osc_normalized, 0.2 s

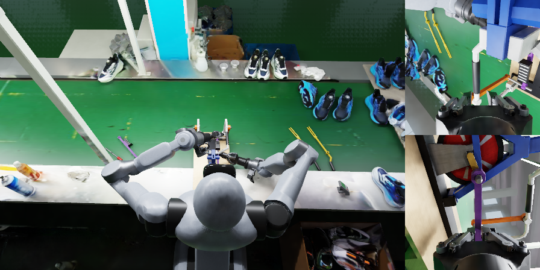R 478 -39 74, 36 93 -4, 12 -1 99, 12. L 502 -42 249, 50 -62 -61, 0 70 -71, 29. Camera -192 33 1330, 54 2 -84, 3 -100 -1

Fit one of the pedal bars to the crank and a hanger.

[0.003, 0.004, 0.000, 0.000, 0.000, 0.000, 1.00, 0.000, 0.000, 0.000, 0.000, 0.000, 0.000, 0.38]
